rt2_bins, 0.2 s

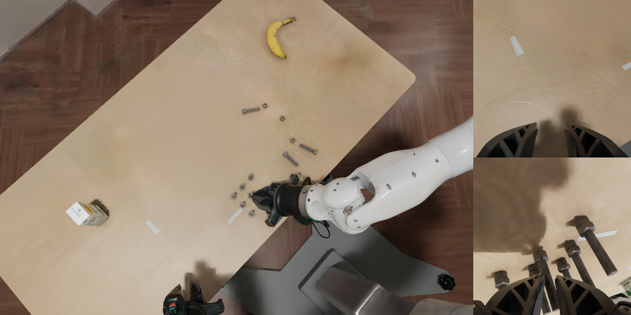R 456 43 44, 59 40 -70, -24 91 32, 8. L 408 303 132, 46 -22 -86, -44 -90 0, 21. Camera 409 138 892, 17 -15 -97, -69 -73 -1

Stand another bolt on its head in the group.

0 128 128 126 127 127 128 186 128 128 128 128 128 128 187
